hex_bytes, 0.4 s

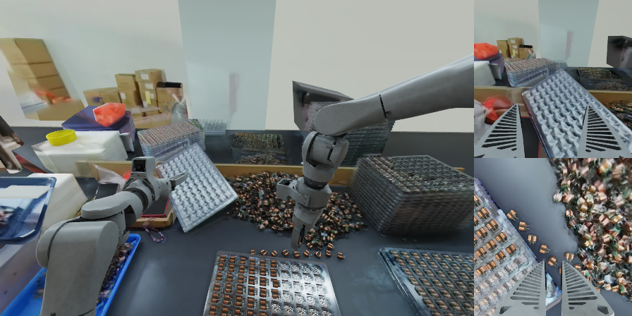R 199 537 395, 0 100 1, 67 0 74, 29. L -243 397 566, 0 34 94, 100 0 0, 119. Base. Camera 600, 0 50 87, 100 -1 0

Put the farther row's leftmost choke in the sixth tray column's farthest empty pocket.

82196A8648007F7969BF080080080080080080002C800800800
